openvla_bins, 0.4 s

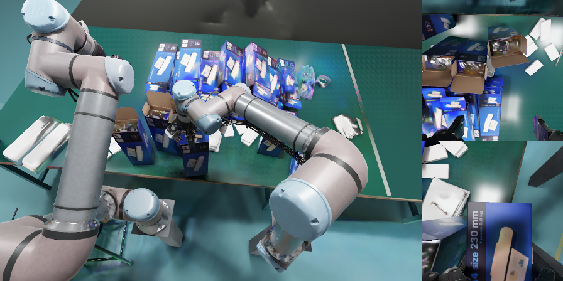R -90 -7 979, -1 51 86, 16 85 -50, 72. L -347 -240 762, -1 6 100, -100 -9 0, 87. Camera 1226, 2 -51 -86

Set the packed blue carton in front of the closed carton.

216 99 147 128 128 128 145 128 128 128 128 128 128 254
